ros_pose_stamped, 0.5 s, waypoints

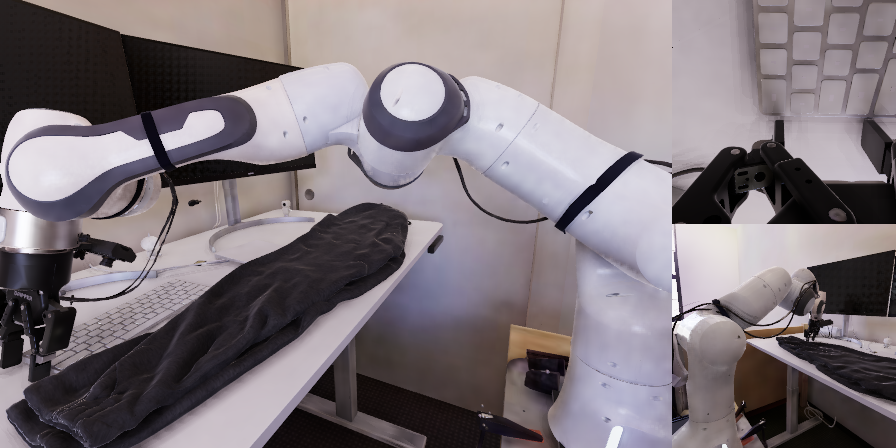R 714 402 13, 5 27 -96, -99 -12 -8, 59. Camera 148 534 297, 47 -85 -25, -88 -47 -4
pose: {position: {x: 0.7141, y: 0.4016, z: 0.0125}, orientation: {x: -0.745, y: 0.652, z: 0.071, w: 0.118}}
gripper: {position: 0.0593}

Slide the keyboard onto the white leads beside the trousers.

pose: {position: {x: 0.7121, y: 0.3601, z: 0.0164}, orientation: {x: -0.727, y: 0.676, z: 0.070, w: 0.098}}
gripper: {position: 0.0598}
